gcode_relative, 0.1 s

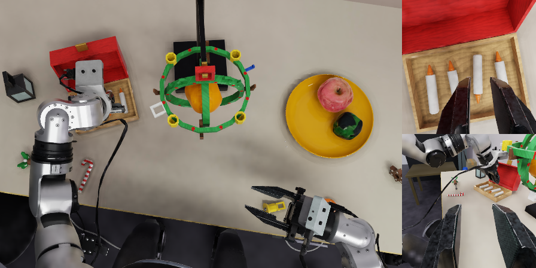R 199 -96 182, 16 99 0, 99 -16 -1, 29. L 361 235 58, 48 13 -87, 26 -96 0, 18. Camera 136 -17 828, 23 5 -97, 19 -98 0

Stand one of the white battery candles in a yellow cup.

T1 G91 G1 X0.0 Y0.0 Z0.0 A0.0 B0.0 C0.0 S28.4
T2 G91 G1 X0.5 Y-0.2 Z0.4 A0.0 B0.0 C0.0 S18.0
